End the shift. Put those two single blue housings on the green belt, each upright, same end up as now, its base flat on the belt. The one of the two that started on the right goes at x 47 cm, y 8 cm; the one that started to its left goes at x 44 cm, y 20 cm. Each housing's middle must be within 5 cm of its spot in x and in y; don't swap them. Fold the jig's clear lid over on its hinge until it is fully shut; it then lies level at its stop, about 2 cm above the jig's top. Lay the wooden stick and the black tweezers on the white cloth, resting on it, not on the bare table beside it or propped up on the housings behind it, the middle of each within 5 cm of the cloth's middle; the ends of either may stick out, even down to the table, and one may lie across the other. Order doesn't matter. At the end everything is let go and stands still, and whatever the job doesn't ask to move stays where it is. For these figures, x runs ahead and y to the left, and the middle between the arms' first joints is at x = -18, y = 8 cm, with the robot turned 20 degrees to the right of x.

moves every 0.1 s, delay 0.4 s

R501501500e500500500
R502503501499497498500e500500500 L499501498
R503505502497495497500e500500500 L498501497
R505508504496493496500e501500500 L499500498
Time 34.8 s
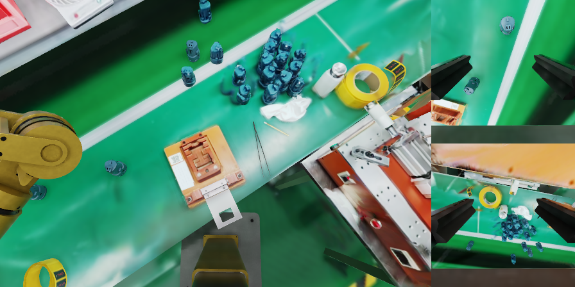C575 R608598320500600501428501431091e582551283 L375650272498600501423498564092e425598280

R507511506495490495500e501500500
R508513507494487494500e501500500 L499501499
R508515508494485494500e501501501
R507518510493484494500e501501501
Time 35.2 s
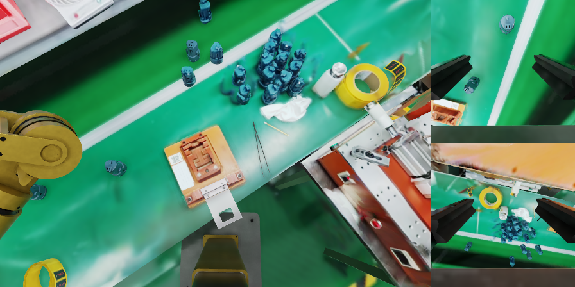C575 R609599321502600499431501428091e582551283 L375650273499600501424498564092e425598280

R506520512493482493500e501500501
R504522514493479493500e501501501
R500525516492477494500e502501501
R497527517492475494500e503500501
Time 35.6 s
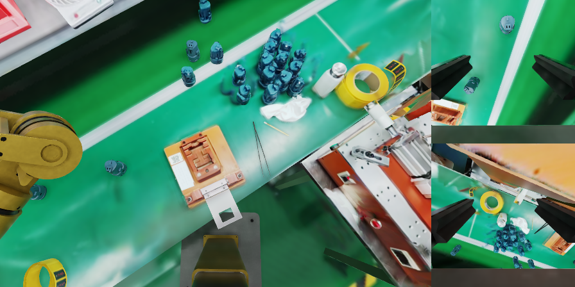C575 R612604325512599493447500416091e582551283 L375650273499600501423498564092e425598280

R492530517492473494500e502500501
R486533517492473496500e504500501
R480535517492471497500e506499502
R475536515492470498500e505500502
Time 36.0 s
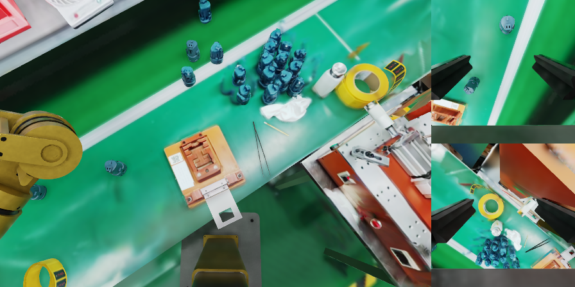C575 R614614332524596488476495403091e583552284 L375650273498600501423498564092e425598280

R466538513493469500500e505502502
R460540508493468501500e505504502
R459540502493469501500e503503502
R455539497493469503500e500504501
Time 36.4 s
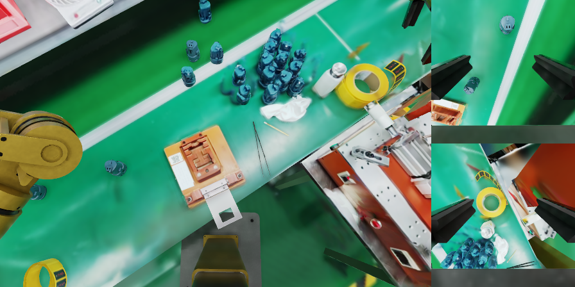C575 R608629340535593490516484403091e584552284 L375650273498600501423498564092e425598280

R447540490493469504500e501502501
R446537484494470505500e502501501
R443534477494471506500e503499501
R445530472495472507500e503500501
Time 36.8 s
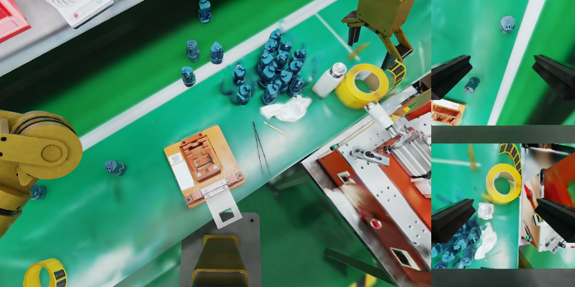C575 R591645344535594498559477422091e586552285 L375650273498600501423498564092e425598280

R446527467495474508500e503500501
R449522463495476508500e501501501
R452519460495477507500e500502501
R456515460495479507500e499502501
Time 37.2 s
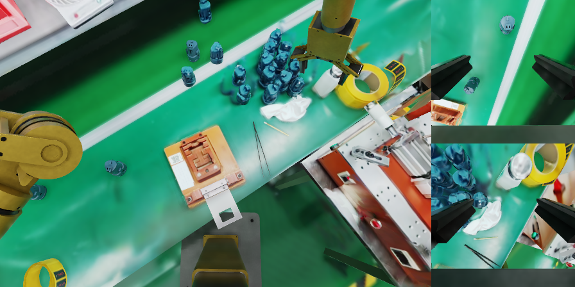C575 R566661337526596504588478457091e586553285 L375650273498600501423498564092e425598280

R461511461496482507500e500501501
R467508464497484506500e501501501
R473506467497487505500e500501500
R479504473497490505500e500501500
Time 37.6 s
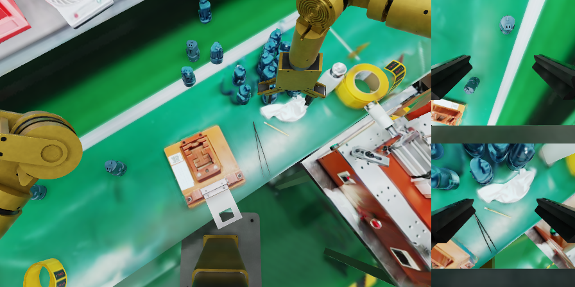C575 R545669322512599504599488491091e588553286 L375650273498600501423498564092e425598280

R485502480498492503500e501500500
R493501489499495501500e499501500
R497501495e500500500
R499501499
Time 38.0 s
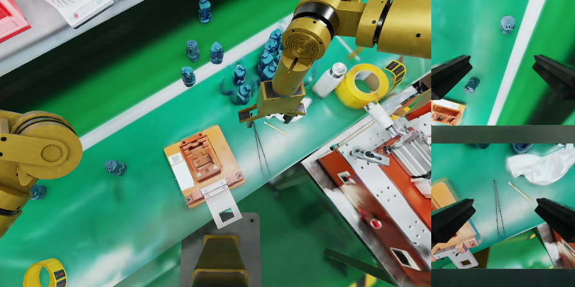C575 R531672308502600501599497513091e588553286 L375650273498600501423498564092e425598280

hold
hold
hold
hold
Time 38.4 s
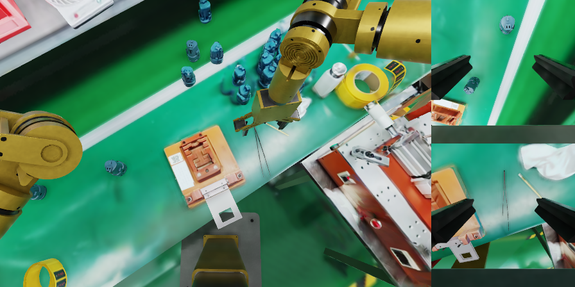C575 R528673304500600500598500518091e588553286 L375650273498600501423498564092e425598280

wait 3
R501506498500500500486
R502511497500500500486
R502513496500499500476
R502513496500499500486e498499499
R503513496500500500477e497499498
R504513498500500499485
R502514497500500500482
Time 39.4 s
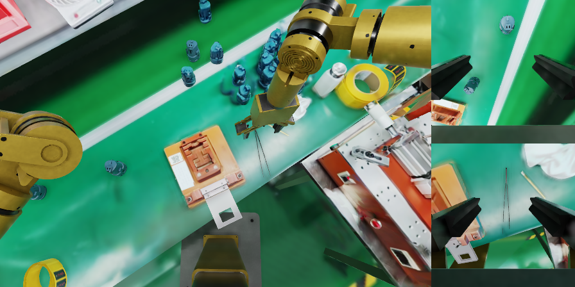C575 R528675303500600500598500520074e588554286 L375650273498600501423498564092e425598280

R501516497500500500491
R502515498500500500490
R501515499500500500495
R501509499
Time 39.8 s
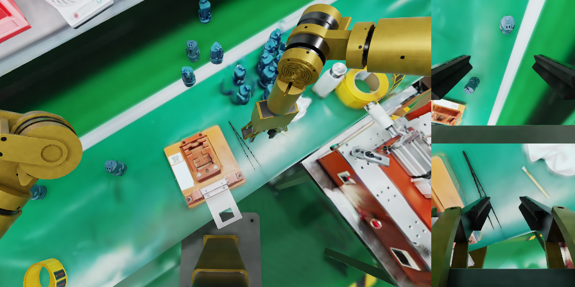C575 R529680301500600500598500520048e587555286 L375650273498600501423498564092e425598280

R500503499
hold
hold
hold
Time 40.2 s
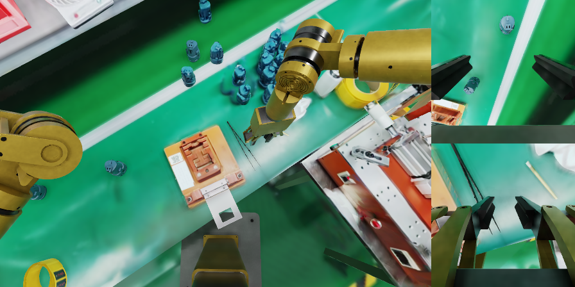C575 R529687301500600500598500520034e587559287 L375650273498600501423498564092e425598280

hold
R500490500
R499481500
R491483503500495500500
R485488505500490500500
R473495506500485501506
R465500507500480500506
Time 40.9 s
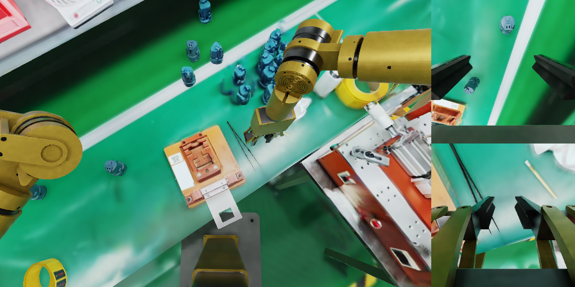C575 R529686300500600500598500520034e586559286 L375650273498600501423498564092e425598280

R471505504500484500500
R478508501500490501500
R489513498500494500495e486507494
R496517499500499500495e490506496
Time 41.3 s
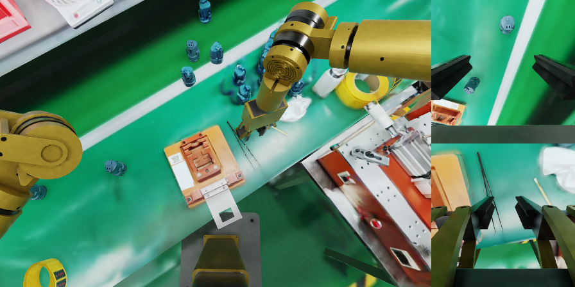C575 R521681304500600500592500539037e581558285 L375650273498600501423498564092e425598280

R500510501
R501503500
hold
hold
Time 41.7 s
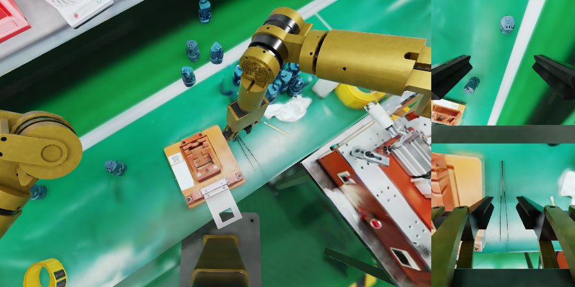C575 R514685304499600500586500551036e573563282 L375650273498600501423498564092e425598280

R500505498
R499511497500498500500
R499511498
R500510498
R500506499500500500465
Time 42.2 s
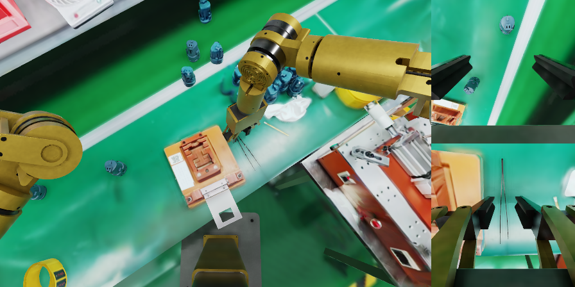C575 R514687304500600500586500551035e572564282 L375650273498600501423498564092e425598280

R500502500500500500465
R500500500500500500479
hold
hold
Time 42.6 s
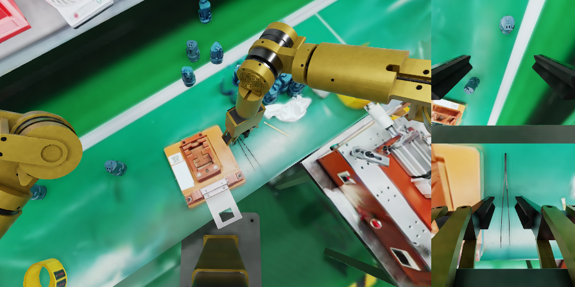C575 R513691303500600500585500552028e571567282 L375650273498600501423498564092e425598280

hold
R500487500
R500473500
R500459502
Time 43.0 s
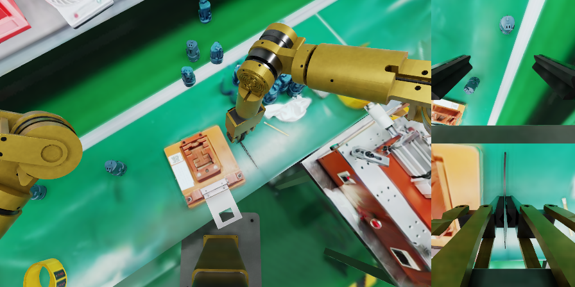C575 R513691303500600500585500552003e571566282 L375650273498600501423498564092e425598280

R500449503
R499459504
R499472503
R499486501
R499496502
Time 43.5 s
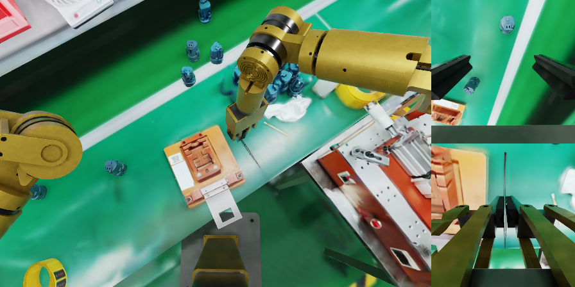C575 R514679302500600499585500553003e572560281 L375650273498600501423498564092e425598280

hold
hold
R506500503500507500497
R511500507500514500497
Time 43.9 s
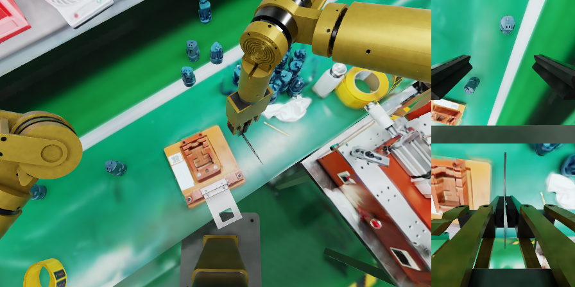C575 R513669303500600500585500552003e574553281 L375650273498600501423498564092e425598280

R520500513500525500497
R527500518500534500497
R532500522500537500497
R533499523500539500497
R534499523500540499497
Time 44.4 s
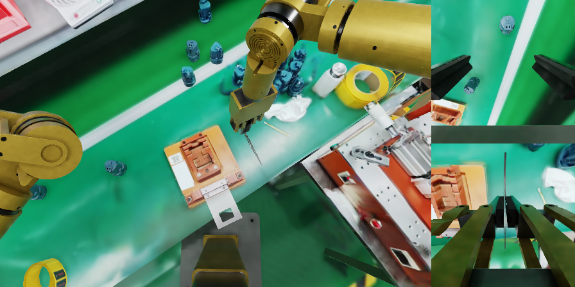C575 R516669305500600500593501537003e576552281 L375650273498600501423498564092e425598280

R534500523500541499497
R533500522500540500497
R533500522501540500497
R532500521501538500497
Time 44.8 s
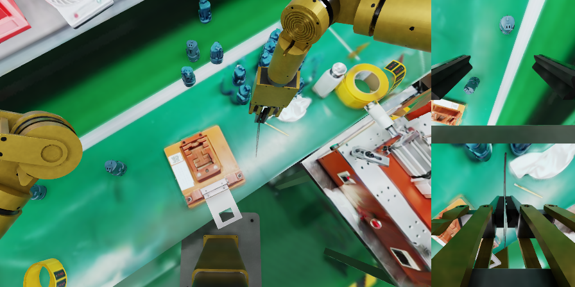C575 R529669313500600499598500480003e585550284 L375650273498600501423498564092e425598280

R530501520500536500497
R523503515500529500497
R515506510500522500497
R511515507500512500497
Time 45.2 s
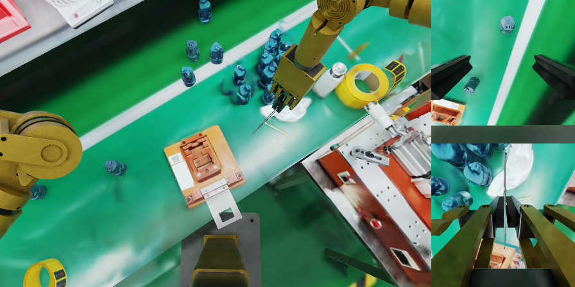C575 R542669322500600500567500426003e593548285 L375650273498600501423498564092e425598280

R509523506500504500497
R506529501
R502531499
R501524498
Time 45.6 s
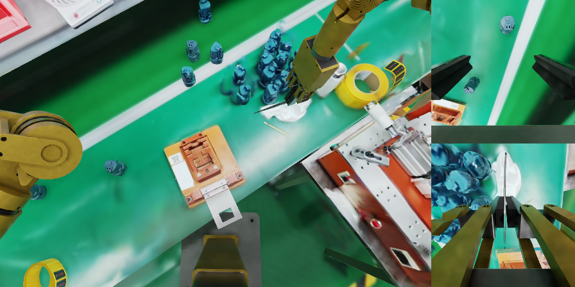C575 R550670327499600500535500406003e597548286 L375650273498600501423498564092e425598280

R501517498
R501509499499500499514
R501502499500500499514
R499500499500500500512
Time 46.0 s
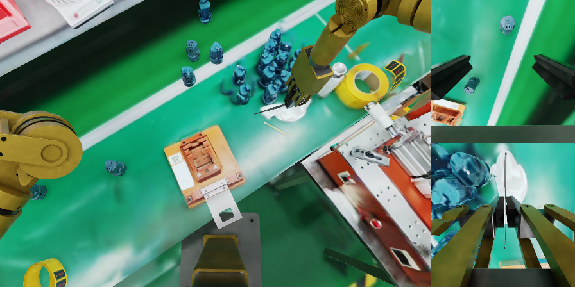C575 R552682329499600500531501405003e598555288 L375650273498600501423498564092e425598280

hold
hold
hold
hold
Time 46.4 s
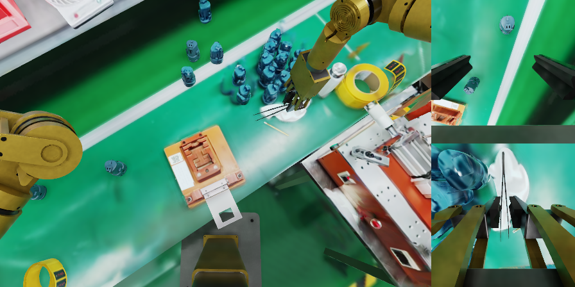C575 R553685329500600500530500405015e597558288 L375650273498600501423498564092e425598280

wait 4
R500490500
R500480500
R497476498
R495476494
R494483491501509500506
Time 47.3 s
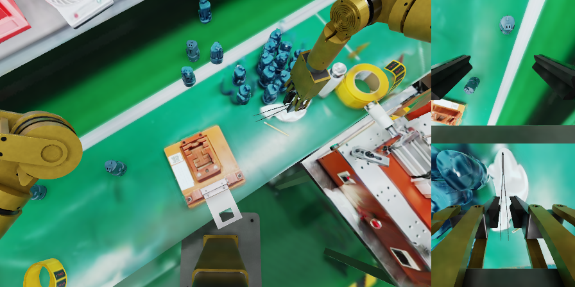C575 R553685328500600500531500405016e597557288 L375650273498600501423498564092e425598280

R494491490501518500506
R490495482500525500514
R486497474500531500511
R488499475500527500513
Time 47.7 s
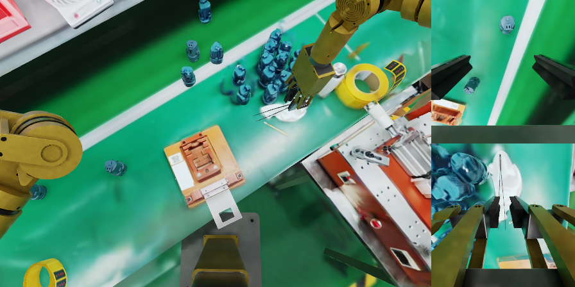C575 R551676326500600500528500404017e597551287 L375650273498600501423498564092e425598280

R490500479500522500508
R493504486500514500507
R496509491500507500500
R498513495500504500500
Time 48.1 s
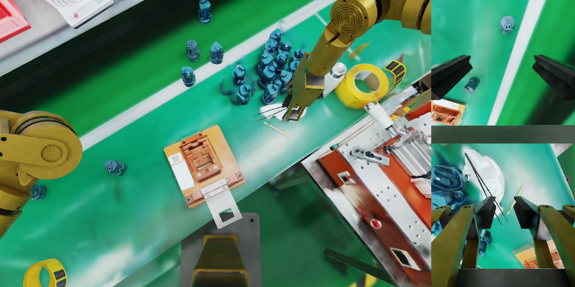C575 R547675318500600499486499401032e595545285 L375650273498600501423498564092e425598280

R499515498e490504499
R500510499e491502498
R501503500
hold
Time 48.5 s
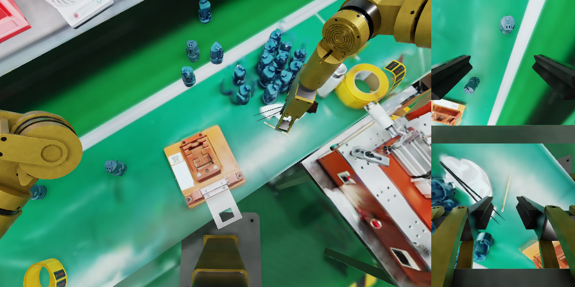C575 R544677313499600500467500405039e593543283 L375650273498600501423498564092e425598280

hold
hold
R500509500500500500485
R499518501500500500485
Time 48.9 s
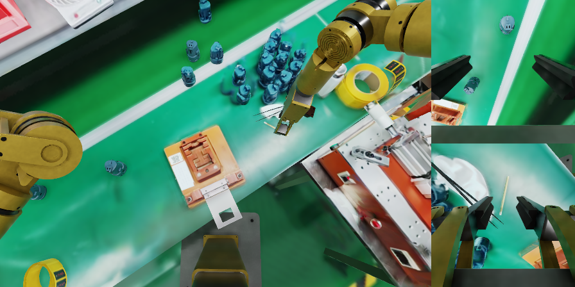C575 R544680312499600499467499406039e590545283 L375650273498600501423498564092e425598280

R500523500500500499488
R500524499
R500518498
R501513498
R500507499500500500477e494500498
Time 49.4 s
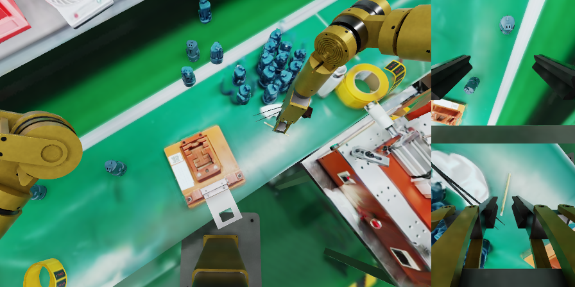C575 R543684313499600500467500406024e589547284 L375650273498600501423498564092e425598280

R500502499500500500477e495497497
R502500502500500500489
hold
hold
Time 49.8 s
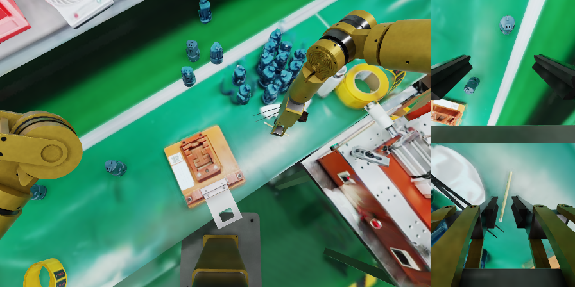C575 R543691313500600500467500406017e588552285 L375650273498600501423498564092e425598280

hold
R500492500
R500484500
R499477501
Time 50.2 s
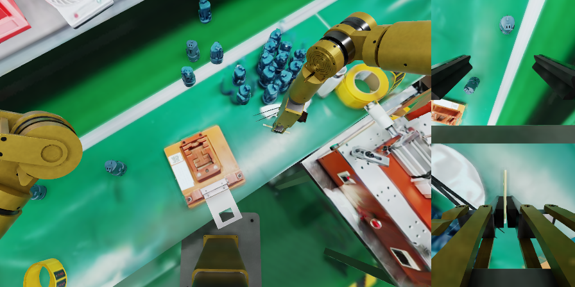C575 R543692312499600500467500406004e587551284 L375650273498600501423498564092e425598280

R499472501e499477492
R499477502e498481492
R502484504
R500492502
R500498501
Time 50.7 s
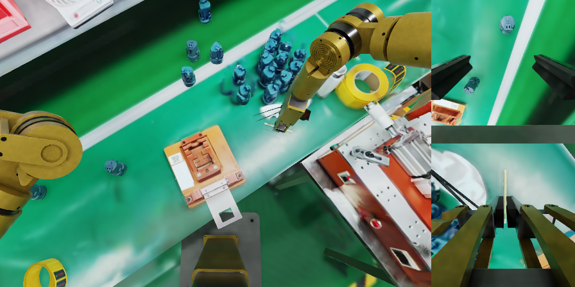C575 R543685312499600499467499406004e587547283 L375650273498600501423498564092e425598280

hold
hold
R505500505500492500497
R510500510500485500497
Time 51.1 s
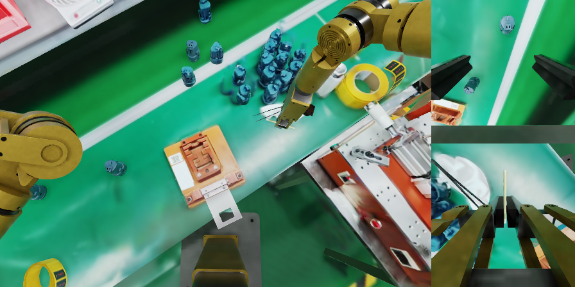C575 R543680312499600500467500406004e588542281 L375650273498600501423498564092e425598280

R517501517500476500497
R523501522500467500497
R520502520500471501497
R517503516500476501497
R512508510500485500497
R507512506500494500497
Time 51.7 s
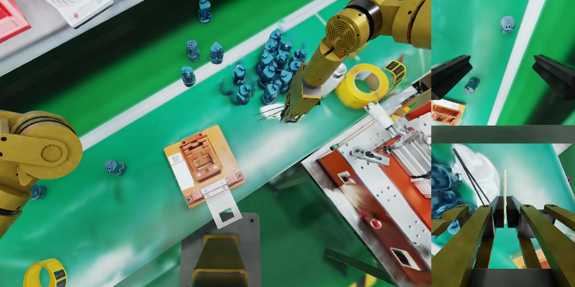C575 R548679317500600500499500400004e592544283 L375650273498600501423498564092e425598280

R503513502
R501513500
R501508499499500500514
R501502500499500500508
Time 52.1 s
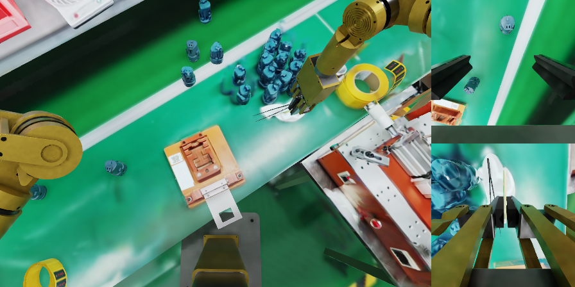C575 R555681323500600500530501405004e598548286 L375650273498600501423498564092e425598280

R500500500500500500505
hold
hold
hold
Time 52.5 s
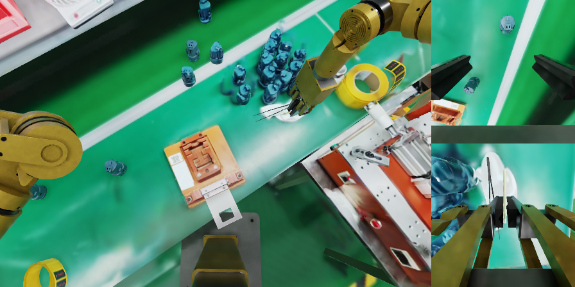C575 R556685324500600500531500405009e598551287 L375650273498600501423498564092e425598280

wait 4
R500491500 L494504499501504506500
R500482501 L489508499501508511500
R499474502500500500507 L489511499501510513500
R500469501500500500507 L488513498501511514500
R499467502501500500520 L490514495498514513500
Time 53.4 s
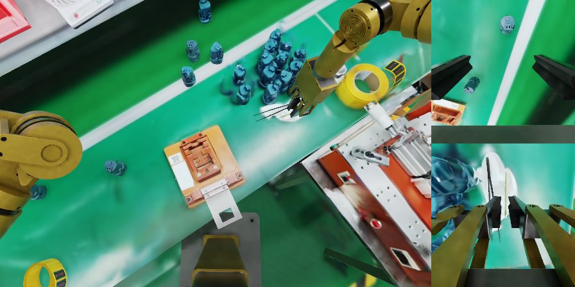C575 R556685324500600500531500405012e598550286 L374650272497600501424497565092e426599279

R499467503501500500516 L488514492494516515500
R499474502501500500517 L487517490492520518500
R499481502501500501509 L484520487491524520500
R500491500500500500505 L489521485489522517492
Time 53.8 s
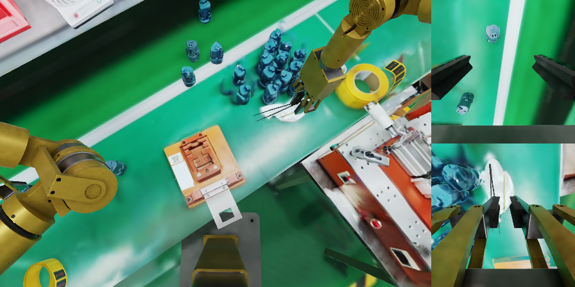C575 R556674324500600499531499405020e599544285 L369654273478597505437482575092e432612268

R501497501 L493522481486519514492
L497522480484518512484
L500523479483518512489
L500518481487513509489
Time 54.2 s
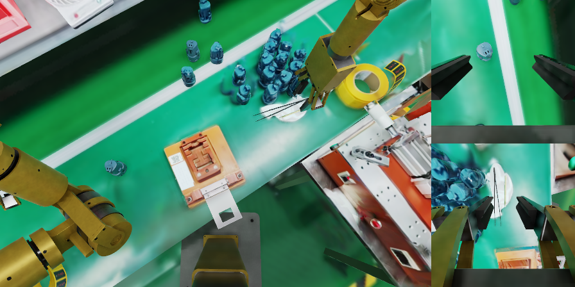C575 R556665324500600500531500405039e600539282 L364661270456590507468477592091e426636249

L499512485491508506500
L500506494496504503500
L500502498
hold
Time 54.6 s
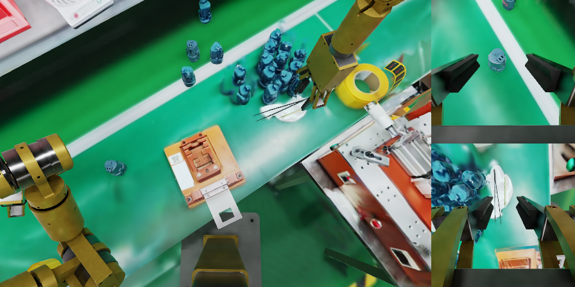C575 R556664324500600500531500405039e600538282 L364670263442582502495494600073e420648228

hold
hold
L495511502
L489521503
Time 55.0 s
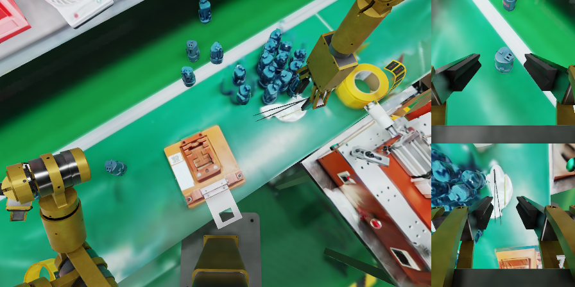C575 R556664324500600500531500405039e600538282 L363672261439579501501500600070e418651221

L486528500
L485532498e478510478
L488526496e475509483
L489517497
L494509498499500500460
L498502498499500500460
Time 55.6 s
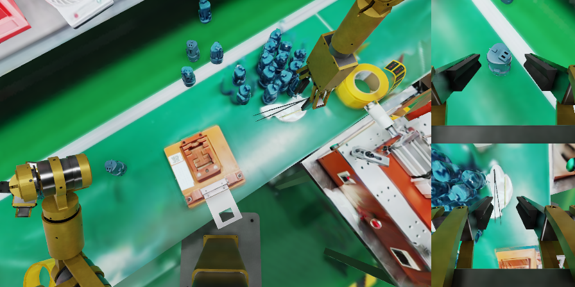C575 R556664324500600500531500405039e600538282 L360682263440580502501498600070e416652215

L499500500500500500467
L500500500500500500483
L500500500500500500483
L500500500500500500483
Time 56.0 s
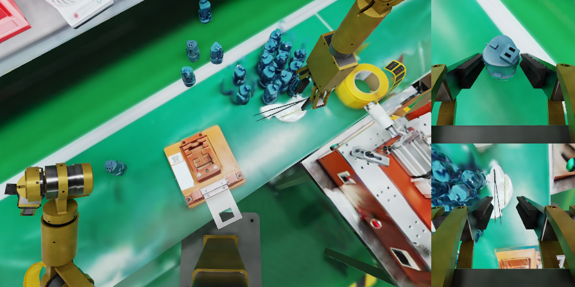C575 R556664324500600500531500405039e600538282 L357688262439580501501500600050e410655210

L500491500
L500483500
L500482502e493500517
L500484503e493500516
L499491503
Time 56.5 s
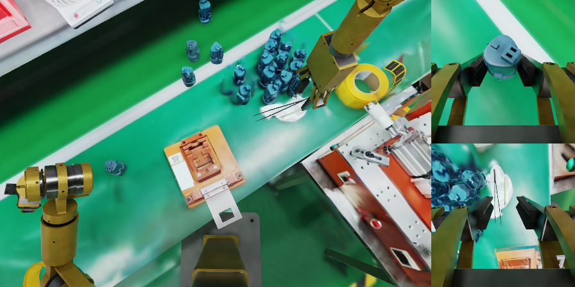C575 R556664324500600500531500405039e600538282 L357687262439580500501500600042e410655211

L500498502
hold
hold
L506500508500503500490
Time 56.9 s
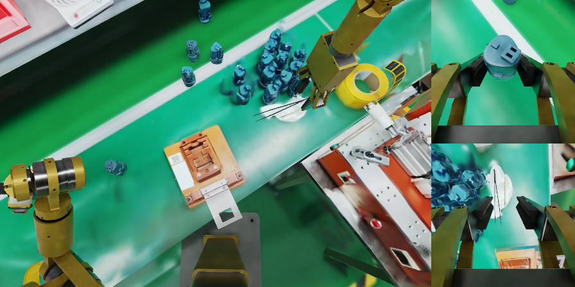C575 R556664324500600500531500405039e600538282 L357681262439580500501500600042e408655217

L512500516500507500490
L523500530500512500490
L531500541500516500490
L535500545500518500490
L536500547500518500490
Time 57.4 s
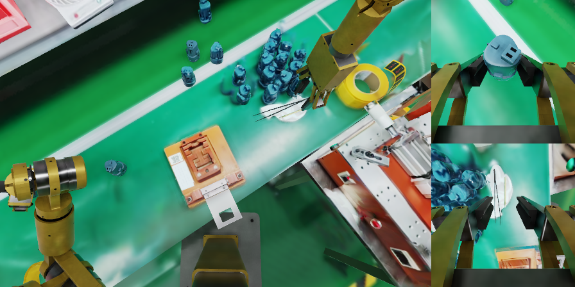C575 R556664324500600500531500405039e600538282 L358681264439579502504500600042e409654218

L537500548500518500490e499497517
L537499548500518500490e495497520
L534498549501519501490
L535498549501519500490
